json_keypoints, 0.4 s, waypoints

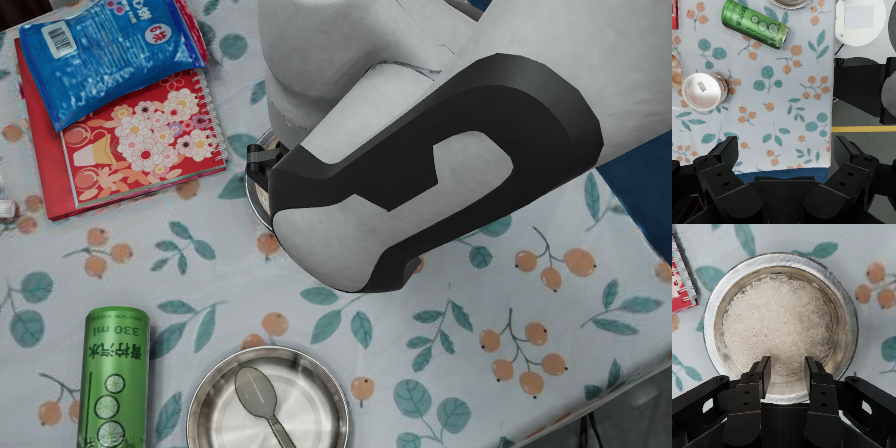R 445 -143 54, 0 1 -100, -43 -90 0, 31. L 323 254 298, -4 1 -100, -100 2 4, 85. Camera 152 3 782, 34 -18 -92, -45 -89 1
{"right": {"points": [445.2, -143.6, 173.7, 455.6, -119.9, 53.8, 433.7, -165.7, 53.6]}, "left": {"points": [327.1, 253.0, 417.5, 270.5, 254.9, 299.4, 375.3, 253.2, 295.8]}}

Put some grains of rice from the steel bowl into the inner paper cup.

{"right": {"points": [453.2, -143.7, 170.2, 459.3, -111.9, 50.2, 446.6, -175.3, 50.2]}}
